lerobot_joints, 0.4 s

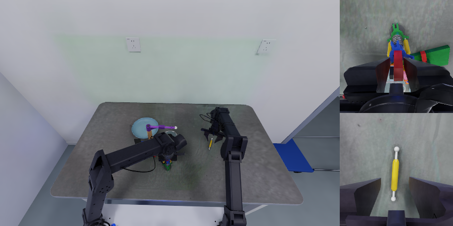R joints -3 150 140 -88 1 18, 467 -313 36, -15 6 -99, 33 94 1, 43. L joints -54 115 101 -65 -16 -55, 292 -21 126, 29 2 -96, -4 100 0, 21. Camera -75 -39 849, 70 1 -71, 2 -100 0
{"right_j1.pos": -2.6, "right_j2.pos": 150.0, "right_j3.pos": 140.3, "right_j4.pos": -87.7, "right_j5.pos": 0.8, "right_j6.pos": 17.8, "right_grip.pos": 49, "left_j1.pos": -54.5, "left_j2.pos": 115.5, "left_j3.pos": 101.5, "left_j4.pos": -64.8, "left_j5.pos": -15.8, "left_j6.pos": -54.8, "left_grip.pos": 24}

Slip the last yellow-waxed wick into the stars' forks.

{"right_j1.pos": -2.7, "right_j2.pos": 148.9, "right_j3.pos": 134.8, "right_j4.pos": -83.2, "right_j5.pos": 0.9, "right_j6.pos": 17.7, "right_grip.pos": 49, "left_j1.pos": -54.5, "left_j2.pos": 115.5, "left_j3.pos": 101.5, "left_j4.pos": -64.8, "left_j5.pos": -15.8, "left_j6.pos": -54.8, "left_grip.pos": 25}
